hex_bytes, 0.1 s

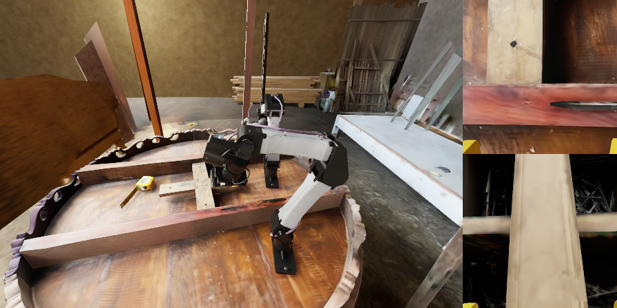R 90 547 1251, -77 64 3, 5 2 100, 57. L -22 427 560, -25 84 48, 96 15 25, 58. Camera 663, 0 48 88, 100 0 0

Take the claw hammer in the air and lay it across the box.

85E7FE78B80080080062080080080080080080061A
